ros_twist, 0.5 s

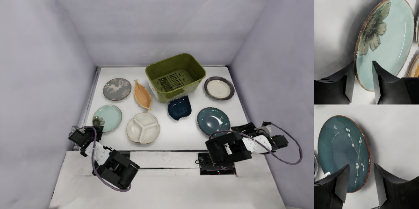R 148 -432 84, 78 -8 -62, -53 -62 -58, 43. L 181 405 29, 72 23 -66, 69 -26 67, 29. Camera -107 43 854, 49 0 -87, -1 -100 0

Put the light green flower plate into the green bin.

right_twist: {linear: {x: 0.000, y: 0.000, z: 0.000}, angular: {x: 0.00, y: 0.00, z: 0.00}}
right_gripper: {position: 0.043}
left_twist: {linear: {x: -0.001, y: -0.001, z: -0.001}, angular: {x: 0.00, y: 0.00, z: 0.01}}
left_gripper: {position: 0.027}
